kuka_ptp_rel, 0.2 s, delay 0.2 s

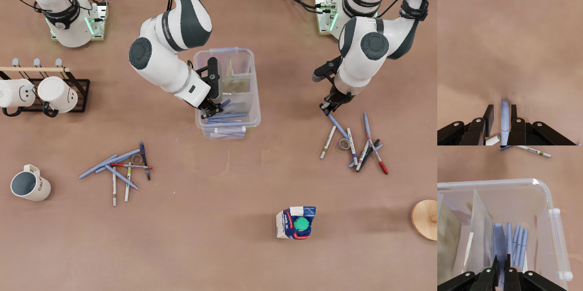R joints -81 -36 125 -113 77 131 -93, 393 25 139, -4 49 -87, 100 4 -3, 9. L joints -53 6 31 -160 -14 166 140, 355 406 36, 0 -1 -100, -52 86 0, 25. Camera 860 38 1059, -35 -1 -94, 1 100 -2

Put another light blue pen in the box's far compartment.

R: PTP_REL {A1 -0.01, A2 0.02, A3 -0.10, A4 0.03, A5 0.04, A6 -0.23, A7 0.01}
R: GRIP(22.5)
L: PTP_REL {A1 1.53, A2 1.54, A3 -2.32, A4 0.34, A5 -3.56, A6 1.00, A7 2.67}
L: GRIP(25.7)
